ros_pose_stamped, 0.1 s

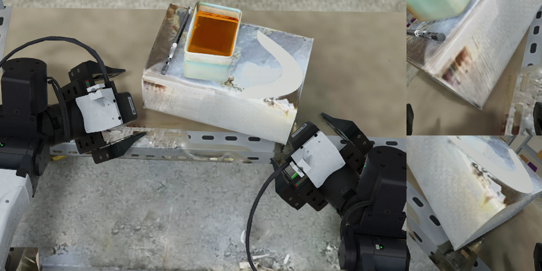R 447 -158 306, 81 46 -35, 58 -65 49, 98. L 491 111 299, 59 -71 -37, -78 -41 -47, 98. Camera -24 6 1119, 50 -2 -87, 7 -100 6
right_pose: {position: {x: 0.4466, y: -0.1584, z: 0.3061}, orientation: {x: 0.708, y: 0.418, z: 0.569, w: 0.010}}
right_gripper: {position: 0.0982}
left_pose: {position: {x: 0.4911, y: 0.1115, z: 0.2990}, orientation: {x: 0.631, y: -0.536, z: 0.553, w: 0.096}}
left_gripper: {position: 0.0982}

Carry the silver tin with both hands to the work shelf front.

right_pose: {position: {x: 0.4476, y: -0.1572, z: 0.3034}, orientation: {x: 0.709, y: 0.419, z: 0.568, w: 0.008}}
left_pose: {position: {x: 0.4932, y: 0.1104, z: 0.3003}, orientation: {x: 0.626, y: -0.538, z: 0.556, w: 0.098}}
